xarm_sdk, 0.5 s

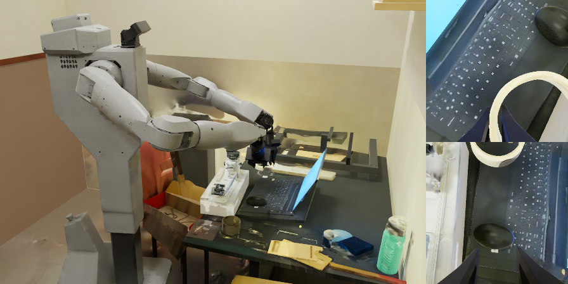R 663 -62 228, 10 53 -84, 99 -15 2, 37. L 732 126 162, 16 -49 -86, -96 -30 -1, 11. Camera 608 -1698 933, -9 94 -34, 100 9 0
right.set_servo_cartesian([663.0, -62.2, 228.2, 178.9, -32.6, 81.8])
right.set_gripper_position(346)
left.set_servo_cartesian([731.6, 126.0, 162.2, -179.6, -30.6, -73.0])
left.set_gripper_position(101)

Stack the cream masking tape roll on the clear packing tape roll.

right.set_servo_cartesian([658.9, 0.2, 219.7, 180.1, -31.4, 86.9])
right.set_gripper_position(337)
left.set_servo_cartesian([736.1, 91.0, 167.3, -179.6, -30.7, -74.1])
left.set_gripper_position(33)
